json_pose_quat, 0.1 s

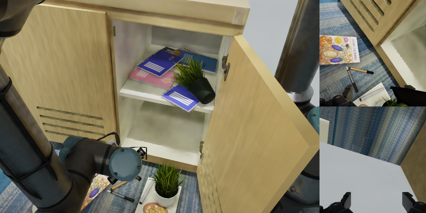R 364 -852 870, 47 -2 -88, 2 100 -1, 88. L 174 12 321, 58 0 -82, 53 -77 37, 88. Camera -326 -4 1006, 77 -13 -63, -11 -99 6
{"right": {"position": [0.364, -0.852, 0.870], "rotation": [0.241, 0.010, 0.970, -0.009], "gripper": 0.088}, "left": {"position": [0.174, 0.012, 0.321], "rotation": [0.102, 0.895, 0.327, 0.284], "gripper": 0.088}}

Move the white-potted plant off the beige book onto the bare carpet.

{"left": {"position": [0.145, -0.044, 0.235], "rotation": [0.099, 0.911, 0.150, 0.371]}}
